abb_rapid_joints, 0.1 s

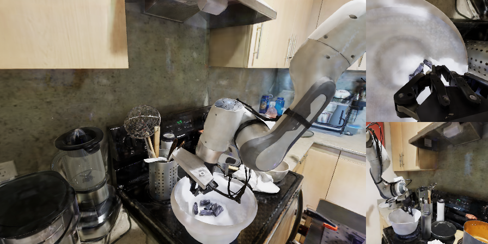R joints 25 12 0 -135 -26 159 141, 519 240 122, 26 -2 -97, 96 -5 26, 16. Camera 192 677 548, 64 -71 -31, -74 -68 3
MoveAbsJ [24.9,11.8,0.1,-134.8,-26.5,159.4,140.9], vmax, fine, tool0;
g_MoveTo 16.1;

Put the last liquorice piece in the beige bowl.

MoveAbsJ [24.6,10.2,0.7,-135.9,-25.9,157.7,140.6], vmax, fine, tool0;
g_MoveTo 0.0;
